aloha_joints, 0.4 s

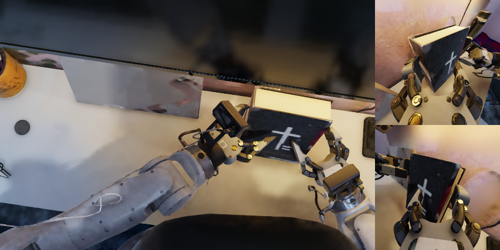R joints -105 -38 69 -98 -64 -4 -43, 376 -225 178, 81 56 16, 54 -83 14, 74. L joints 67 -68 -32 -104 58 9 -12, 387 -108 194, 61 -76 -21, -74 -65 16, 75. Camera 196 32 1031, 21 2 -98, 8 -100 0
[1.178, -1.193, -0.555, -1.817, 1.012, 0.164, -0.202, 0.62, -1.825, -0.658, 1.199, -1.713, -1.110, -0.066, -0.750, 0.62]

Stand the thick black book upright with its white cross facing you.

[1.160, -1.225, -0.571, -1.806, 0.978, 0.127, -0.177, 0.58, -1.746, -0.690, 1.180, -1.691, -1.134, -0.095, -0.763, 0.58]
